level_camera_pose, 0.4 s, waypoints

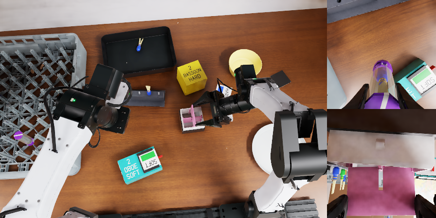R 99 829 302, -83 56 -6, 12 9 -99, 64. L -141 707 245, 6 97 25, 96 1 -27, 26. Camera 915, -1 93 36, 100 1 0
R525707325417556494512509401064 L465677311506597525596501473026

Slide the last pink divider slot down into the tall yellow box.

R525710326418556490513501401058 L465677311506596526596501473000
